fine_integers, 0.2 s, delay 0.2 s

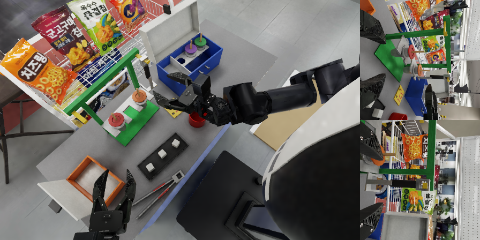R 505 -60 163, 99 4 -15, 4 -100 5, 80. L 405 251 130, 64 -73 -22, -76 -66 -2, 61. Camera 197 207 704, 26 -33 -91, -79 -62 0
50454,-6012,16277,23779,1026,20368,7992,40510,25075,13001,19249,-8958,15538,6106

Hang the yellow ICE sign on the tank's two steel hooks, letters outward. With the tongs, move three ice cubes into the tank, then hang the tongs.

48950,-6570,15241,26892,5730,17143,9339,37514,23835,12072,20670,-13305,12698,5982
